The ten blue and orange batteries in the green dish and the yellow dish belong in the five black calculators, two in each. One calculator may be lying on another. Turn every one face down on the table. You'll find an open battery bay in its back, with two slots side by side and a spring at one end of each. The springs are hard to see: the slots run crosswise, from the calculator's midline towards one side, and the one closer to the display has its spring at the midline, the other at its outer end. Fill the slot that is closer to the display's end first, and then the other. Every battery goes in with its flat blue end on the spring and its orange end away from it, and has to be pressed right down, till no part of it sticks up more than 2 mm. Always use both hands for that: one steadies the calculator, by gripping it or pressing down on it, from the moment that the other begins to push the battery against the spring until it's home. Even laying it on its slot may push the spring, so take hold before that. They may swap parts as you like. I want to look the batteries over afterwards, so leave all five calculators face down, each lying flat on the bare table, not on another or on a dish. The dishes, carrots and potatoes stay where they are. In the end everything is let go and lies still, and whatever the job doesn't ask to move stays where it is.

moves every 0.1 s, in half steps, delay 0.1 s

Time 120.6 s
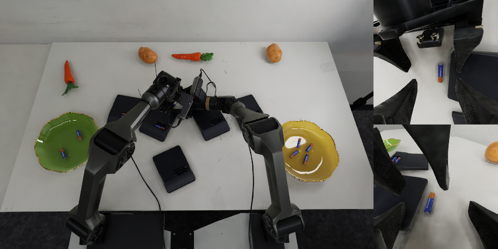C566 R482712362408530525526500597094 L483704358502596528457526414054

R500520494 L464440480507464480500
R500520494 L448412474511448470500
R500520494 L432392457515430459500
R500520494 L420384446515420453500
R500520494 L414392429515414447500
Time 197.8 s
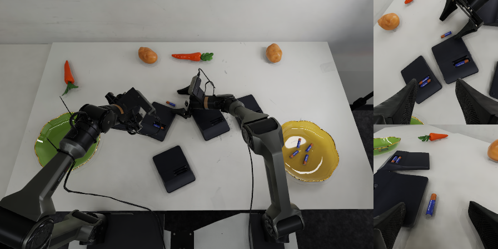C566 R481712362409533524526502597094 L455669335517583552561533428054

R496526499 L592576596487588563500
R496526499 L591594584486586559500
R495524497 L589604575485586557500
R495526497 L578606557486580551500
R497526497 L571604544487574547500
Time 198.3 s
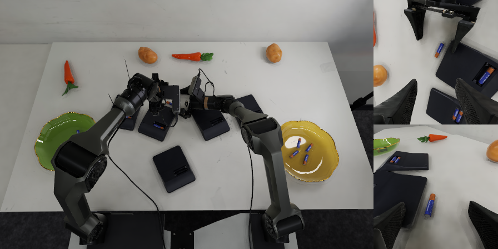C566 R481713362408532524526501597094 L475689353509592537494538408054

R497526497 L550582527488556536500
R497524497 L533560515490540527500
R499522496 L516532504494522516500
R499522496 L504512499496510509500
R499522496 L499502496497504505500
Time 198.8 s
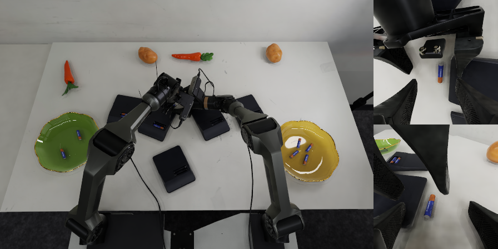C566 R481712363408531524526501597094 L483704358502595531459529413054

R499520496 L499500496
R499518496 L499500496
R499518494 L499500494
R499518494 L499502494
R499518494 L499502496
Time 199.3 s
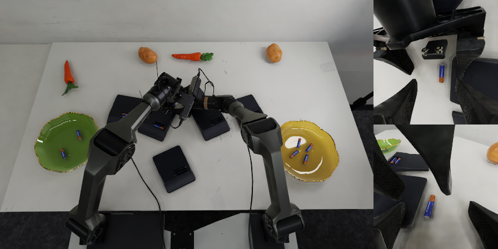C566 R481712363408530524525500597094 L483703358501595531458528414054

R499518494
R499518496
R499518494
R500518494
R500518494 L491486496501492496500
R500518494 L484474492502484491500
R500518494 L462442479505466478500
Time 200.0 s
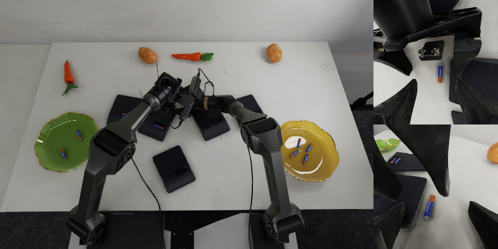C566 R481712363408530524525500597094 L483703357501595530458527413054

R500518494 L442418467509448469500
R500518494 L424398453512430456500
R500518494 L416388443514418449500
R501518496 L412396427515412443500
R500518494 L409406416514410439500
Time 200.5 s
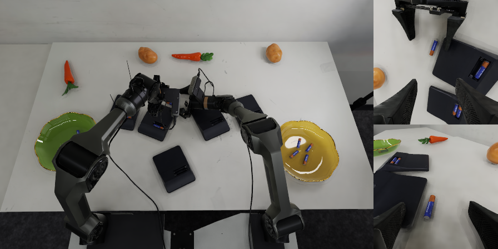C566 R481712363408530524525500597094 L470685349507593537500537407054

R500518494 L410424403513410435500
R500518494 L410438395512410433500
R500518494 L414460386514408431500
R500518494 L415476381515408428500
R500518494 L424494387513412429500
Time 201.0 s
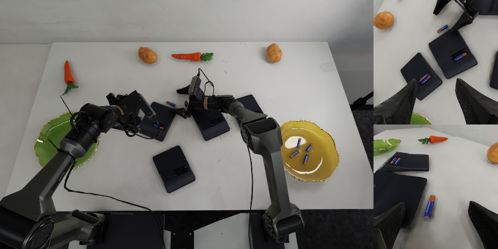C566 R481712363408530524525500597094 L451669328516584552566531431054

R500518494 L432506395514418431500
R500518494 L451510421511436446500
R500518494 L466510445510452456500
R500518494 L483504473508472473500
R500518494 L492500492506486484500
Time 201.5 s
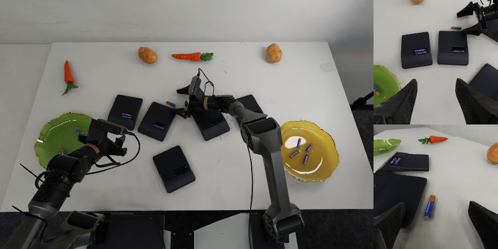C566 R481712363408530524525500597094 L438669310517574565595505470054

R500518494 L499498502504492491500
R500518494 L499498504503496495500
R500518494 L499498504503496495500
R500518494 L499498504503496495500
R500518494
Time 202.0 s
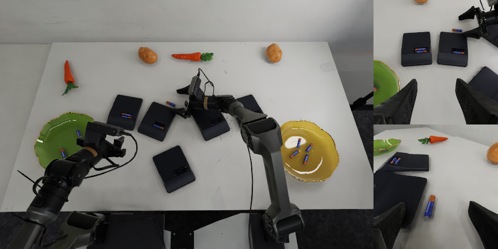C566 R481712363408530524525500597094 L437669309517573567596501473054

R500518494
R500518494
R500518494
R500518494
R500518494 L507496513500508508500
R501518496 L515492527498516515500
R500518494 L534484560496538534500
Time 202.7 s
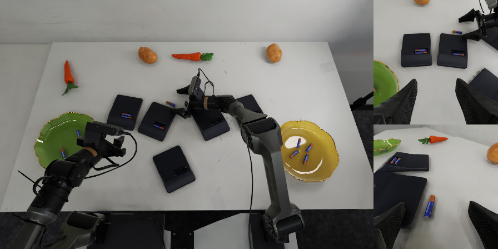C566 R481712363408530524525500597094 L437669310518572567597500474054

R500518494 L549480589494558549500
R500518494 L569490611491576564500
R500518494 L580502620489586571500
R501518496 L588522620489592571500
R500518494 L589540616489592571500
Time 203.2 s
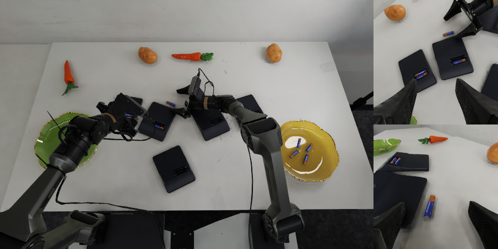C566 R481712363408530524525500597094 L451668330518581556573527437054

R500518494 L590562605488592567500
R500518494 L593576598487590565500
R500518494 L589594585486588561500
R500518494 L589604575488588559500
R500518494 L580606556487582555500
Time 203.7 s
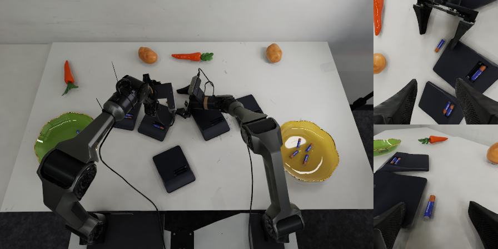C566 R481712363408530524525500597094 L473686352510592538502538408054

R500518494 L571604544488574550500
R500518494 L552580526491556537500
R500518494 L534560514493542529500
R500518494 L516530504494524518500
R500518494 L504510501497514511500
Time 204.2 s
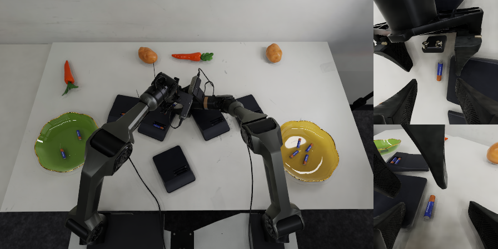C566 R481712363408530524525500597094 L483703358503595530462529412054

R500518494 L500500498498508507500
R500518494 L499500496500504506500
R500518494 L499500494498504507500
R500518494 L499500494498504507500
R500518494 L499502494497504505500
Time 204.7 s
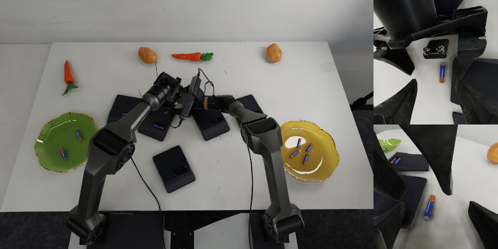C566 R481712363408530524525500597094 L483703358501595530459528413054

R500518494
R500518494
R500518494
R500518494
R500518494
R499514494 L491486496503492495500
R499510496 L484472492504484491500
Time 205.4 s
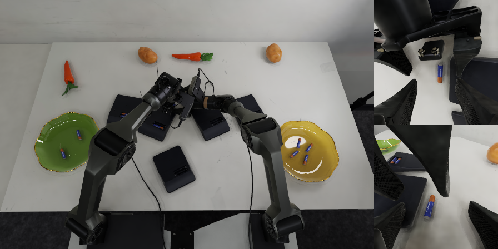C566 R481712363408530524525500597094 L483704358501596529457527414054

R501494496 L462442479505464480500
R503480495 L445414470511446468500
R507462494 L425396457514428455500
R511446493 L416388445515418447500
R513444495 L412396427514414441500
